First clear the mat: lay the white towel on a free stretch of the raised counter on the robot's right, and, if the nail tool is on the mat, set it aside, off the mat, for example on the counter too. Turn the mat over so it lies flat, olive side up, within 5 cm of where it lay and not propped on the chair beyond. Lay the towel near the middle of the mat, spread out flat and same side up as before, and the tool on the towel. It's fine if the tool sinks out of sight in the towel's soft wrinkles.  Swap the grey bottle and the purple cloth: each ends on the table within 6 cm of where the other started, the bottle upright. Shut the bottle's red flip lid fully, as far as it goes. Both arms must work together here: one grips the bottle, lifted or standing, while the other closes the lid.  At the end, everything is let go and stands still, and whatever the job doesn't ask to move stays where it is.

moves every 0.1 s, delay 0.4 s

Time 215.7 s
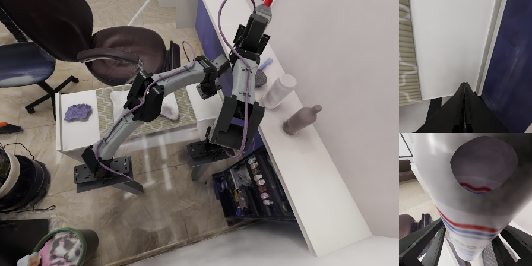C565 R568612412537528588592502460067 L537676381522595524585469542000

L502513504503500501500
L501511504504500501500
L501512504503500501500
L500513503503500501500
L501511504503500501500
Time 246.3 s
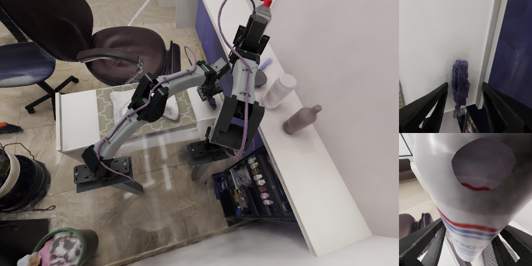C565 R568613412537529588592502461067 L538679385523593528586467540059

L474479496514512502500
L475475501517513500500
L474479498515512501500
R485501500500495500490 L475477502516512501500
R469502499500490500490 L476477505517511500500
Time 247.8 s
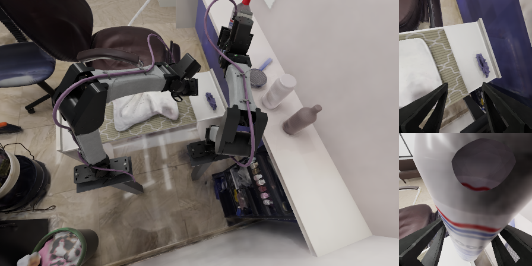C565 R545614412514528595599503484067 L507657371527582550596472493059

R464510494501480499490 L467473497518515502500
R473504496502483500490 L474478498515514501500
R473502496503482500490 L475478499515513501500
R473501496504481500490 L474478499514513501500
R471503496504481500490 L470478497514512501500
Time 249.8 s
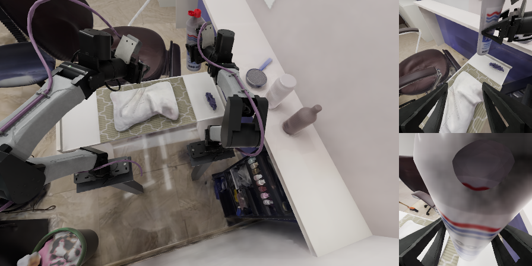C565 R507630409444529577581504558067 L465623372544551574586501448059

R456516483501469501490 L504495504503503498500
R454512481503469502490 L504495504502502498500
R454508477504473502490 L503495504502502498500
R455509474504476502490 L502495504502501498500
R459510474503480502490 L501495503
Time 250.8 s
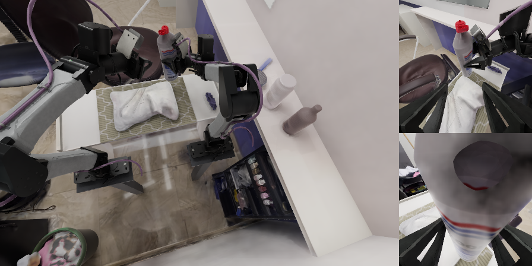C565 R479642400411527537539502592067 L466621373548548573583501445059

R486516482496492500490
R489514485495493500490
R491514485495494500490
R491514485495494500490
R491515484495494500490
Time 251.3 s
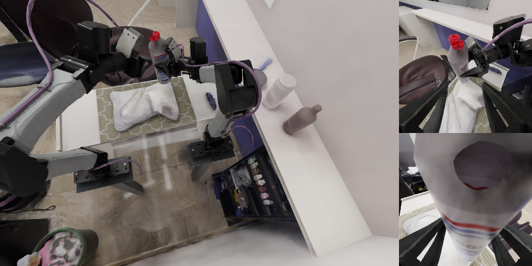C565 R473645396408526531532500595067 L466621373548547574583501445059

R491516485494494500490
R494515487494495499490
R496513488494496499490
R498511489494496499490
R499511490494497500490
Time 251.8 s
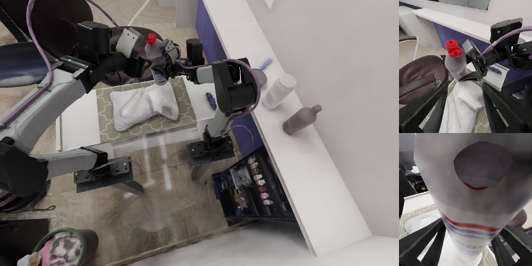C565 R469646394407525528529499596067 L466621373548547574583501445059

R499511490494497500490
R499511490494497499490
R499511490494497499490
R499508492495497499490
R499507494496498499490
R500506497497499499490
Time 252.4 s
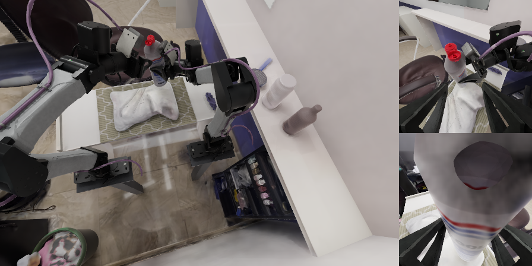C565 R469647393407525527527500596067 L466621373548547574583501445059

R500503498
hold
hold
hold
hold
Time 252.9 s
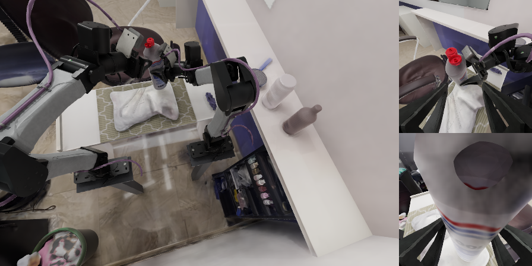C565 R469649391407527523525504597067 L466621373548548574583501445059

hold
L496502506500503500460
L492504511500506500460
L498505517500507500460
L509504517501507500480
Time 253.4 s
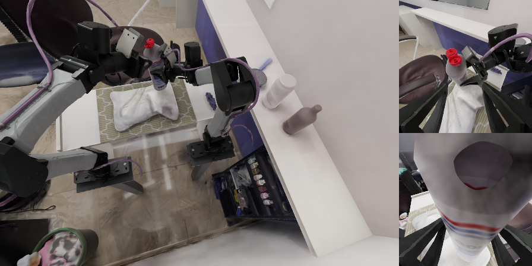C565 R469649391407527523525505597067 L466621373548548573583501445059

L519499519502507500493
L521494523504505499500
L518484517505505499500
L513477510504504499500
L508472506504503499500
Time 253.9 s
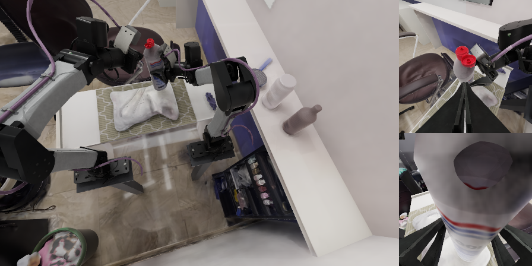C565 R469649391407527523525505597067 L463625380548551571583499444000

L507472506503503499500
L508475512503503499500
L509481517502503499500
L510489520502503500500
L509499517500503500500
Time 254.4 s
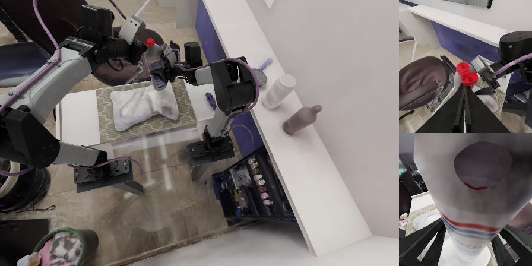C565 R469649391407527523525505597067 L466618386550549571582500443000

L508509510499503500500
L507513505499503500500
L506509501500503500500
L506508500501503500500
L505502497500503500500
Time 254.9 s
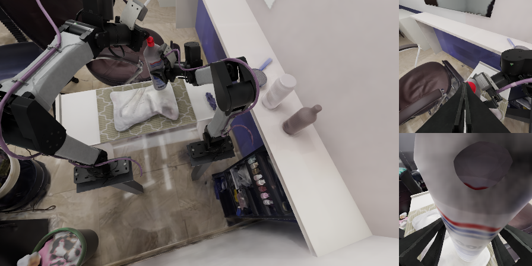C565 R469649391407527523525504597067 L468614394550548572582500443000

L505496495500503500500
L497491484500503500500
L490487476500503500500
L487485472501503500500
L486486471502503500500
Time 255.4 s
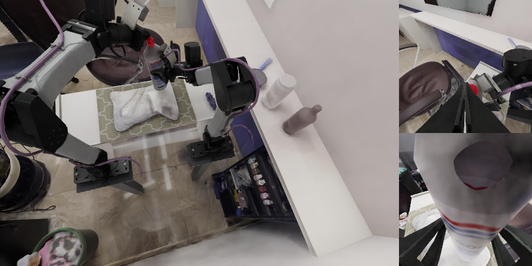C565 R469649391407527523525504597067 L468614394550548572582500443000

L489494474500504500500
L490503478498504500500
L492507481497504501500
L495507482497504501500
L497505483498504500500
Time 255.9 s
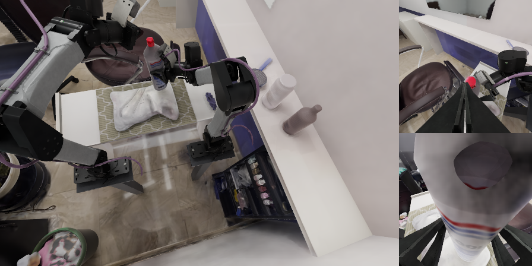C565 R469649391407527523525504597067 L462607388550545574582502443000

L497504484499504500500
L497504485499504500500
L497504485499504500500
L499504487499504500500
L501505488499504500500
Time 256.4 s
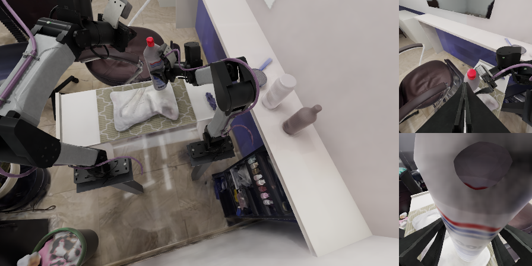C565 R469649391407527523525504597067 L458607384550547573582501443000

L503505490499503500500
L504506491499503500500
L503506492499503500500
L503506492499503500500
L503503494
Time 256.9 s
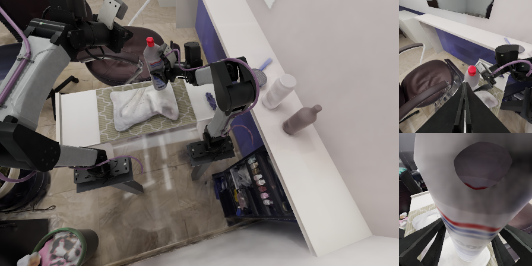C565 R469649391407527523525504597067 L456606382550547573582501443000

L503501496
L502500498
hold
hold
hold
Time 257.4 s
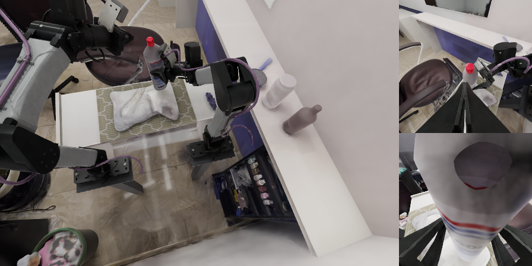C565 R469649391407527523525504597067 L457607381552547571581501441000

hold
L491501488499495500500
L482501476498490501500
L476500467497486501500
R485499498500504501490 L470498467497483502500
R471498496501509502490 L467502469495481502500
R461497494501512502490 L466508470493480502500
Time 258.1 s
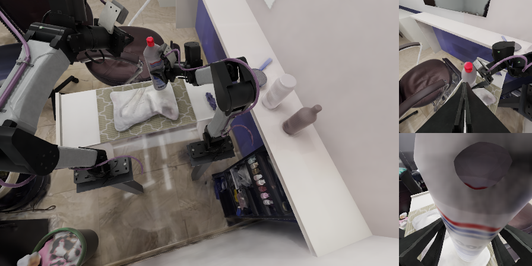C565 R469649391407527523525504597067 L456608377551548571581500441000

R460497498501516503490 L465511470492479501500
R463495506502521503490 L465510469492479501500
R465496511502523503490 L464509469492479501500
R465500511501524503490 L463508470492479501500
R464502513501524502490 L461510471491479501500
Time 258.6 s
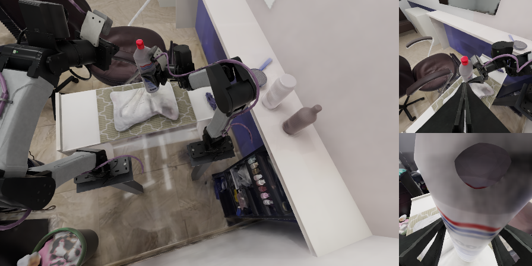C565 R456649385407527525527504596067 L447606362537549579590502456000

R463496514503525503490 L462510471491480501500
R462490514504523505490 L461508472493480501500
R462487512505521506490 L461505472495480500500
R464488511505519506490 L461502472497481500500
R464491507504514505490 L462501474497483500500
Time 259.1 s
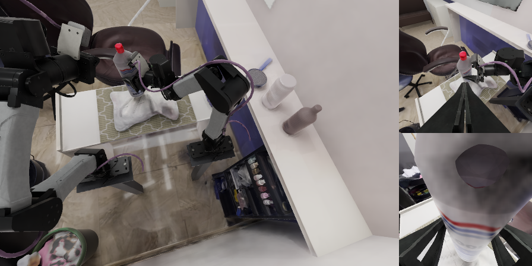C565 R439651379413528540543504590067 L434606350518554582597502478000

R463492503503509504490 L464499476498486500500
R463494500503505504490 L468497477499488500500
R462496496502503503490 L470495478500490500500
R462500492502502502490 L472494479501492501500
R462503490501501501490 L473493482501493501500
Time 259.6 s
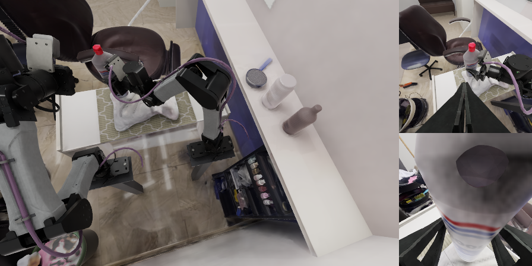C565 R423649376417524550552502585067 L417608339493557582600501508000

R462505489501501500490 L472494484501494500500
R462506489501501500490 L471495485501494499500
R462508490501501499490 L470496485501493500500
R461509489500501499490 L483495492
R461509489500500499490 L495495498
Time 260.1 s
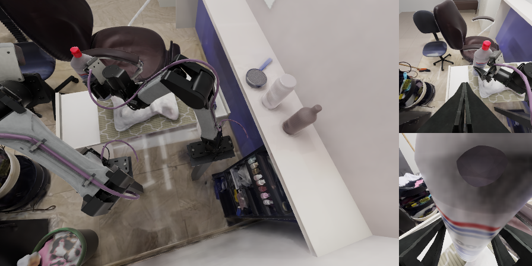C565 R407647368414521546548502588067 L402607329473557578595502531000

R462510489500500499490 L502494502501504501500
R465518491 L502494502501503500500
R470525495 L501494502
R477528499501504498490 L500495502
R485529504501504498490 L499497501
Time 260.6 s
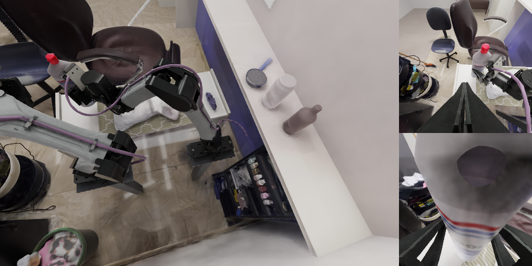C565 R391648359411521540541503591067 L394607325468557575593502538000

R489524508501505500490
R491517510502505501490
R491512509502505503490
R491507508502505504490
R492502508502505505490
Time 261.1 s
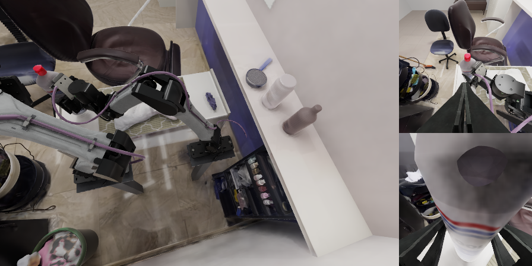C565 R383658355411524537539502592067 L394606326469557576593502536000

R493501508502505505490
R494502508502505505490
R494504509502505505490
R495505509502505504490
R495504509502505504490
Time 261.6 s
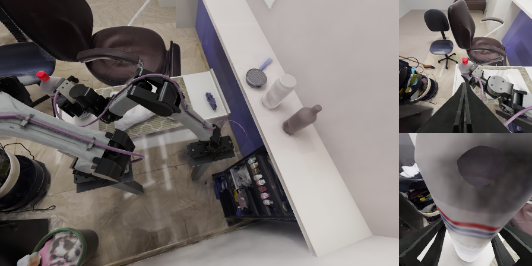C565 R382663355411526538539501592067 L394606326469557576593502536000

R496503508502505503490
R496503508502505503490
R497503508502504503490
R497503508502504503490
R498503507501504502490
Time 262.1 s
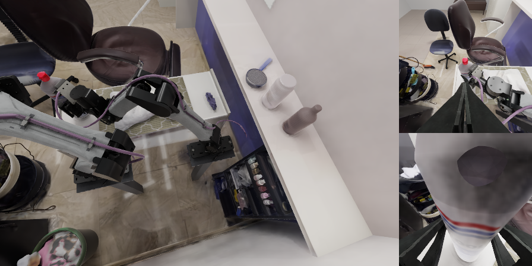C565 R381664355411524538540502592067 L394606325469557576593502536000

R499503506501503500490
R500503504
R501503502
R501503501
R501503500
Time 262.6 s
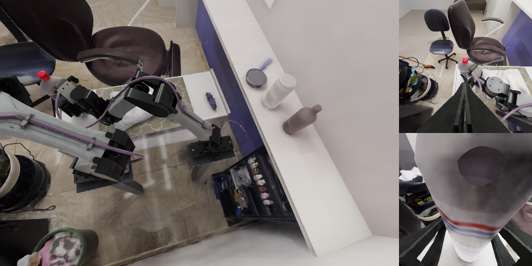C565 R380664356411521541543502590067 L394606325469557576593502536000

R501503500
R501503500
R501503500
R501503500
R501503500
R501503500
R501503499
R501502499500500499524
R501501499500500499524
R501501500500500499522
R501504500
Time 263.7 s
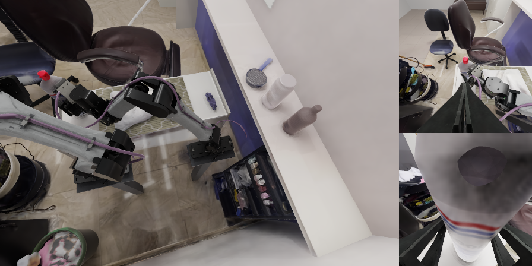C565 R380664357412521542543501590067 L394606325469557576593502536000

R512505495499500497500
R523504489499500497500
R534502484499500496500
R537493481
R536478480
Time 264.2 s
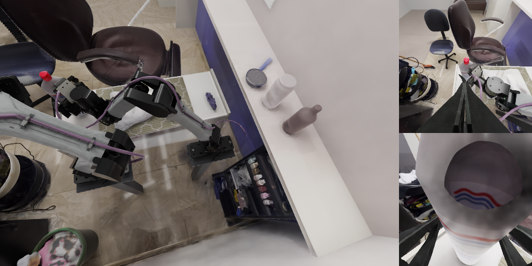C565 R380662357411518542543502590089 L394606325469557576593502536000

R534473482
R531477485
R536477484
R542477481
R534485485499500497500
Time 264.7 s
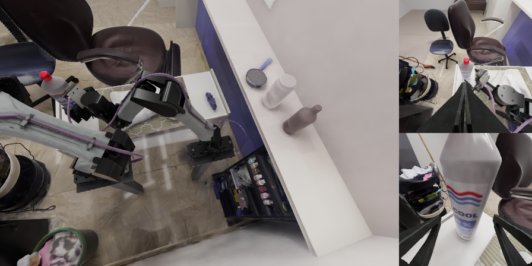C565 R392660351412520542543501590089 L394606325469557576593502536000

R520493491498500497500
R510509497498500495500
R508520498498500492500
R508521498498500492500
R508520498498500492500
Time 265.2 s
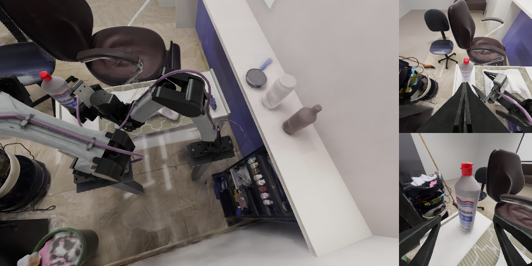C565 R402646346410514542543502590089 L394606325469557576593502536000

R507518498498500493500
R505511499498500495500
R502503499
R501498499
R500495499
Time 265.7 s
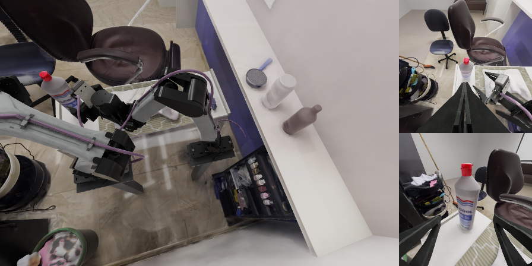C565 R404650345411519542543501590089 L394606325469557576593502536000

R500494499
R499496500
R499498499
hold
hold
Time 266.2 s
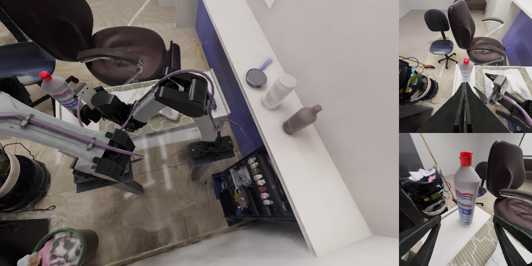C565 R405651345412522542543501590089 L394606325469557576593502536000

hold
hold
hold
hold
hold
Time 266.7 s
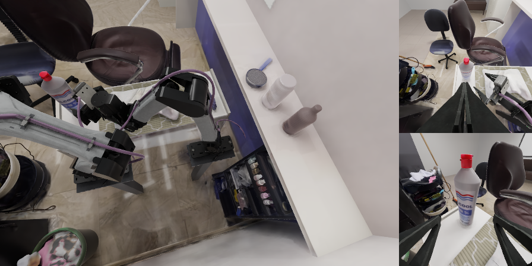C565 R405651345412522542543501590089 L394606325469557576593502536000

hold
hold
hold
hold
hold
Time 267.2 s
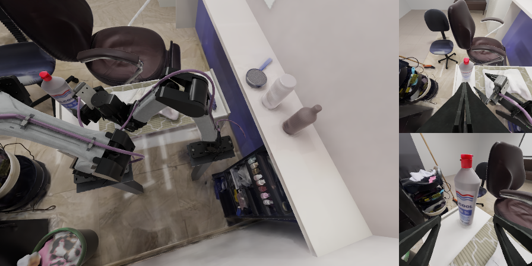C565 R405651345412522542543501590089 L394606326469557576593502536000

hold
hold
hold
hold
hold
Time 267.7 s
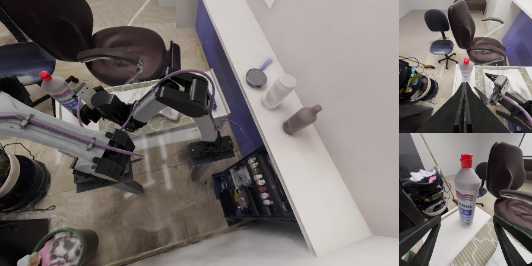C565 R405651345412522542543501590089 L394606326469557576593502536000

done
